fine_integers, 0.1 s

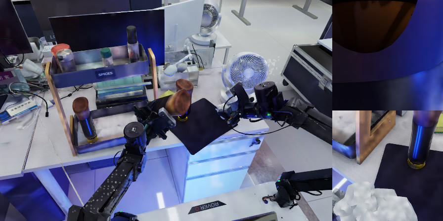R 268 -123 277, 69 50 -51, 57 -82 -3, 44. L 314 118 296, 81 -58 11, -29 -55 -78, 56. Camera -286 236 867, 71 -17 -69, -24 -97 0
26774,-12329,27703,-23765,-7289,-13336,4384,31388,11783,29646,-14191,13597,-21781,5635

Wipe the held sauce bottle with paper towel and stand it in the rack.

28269,-13633,25754,-24037,-7232,-13193,0,32109,13598,28370,-15375,12209,-21763,1569
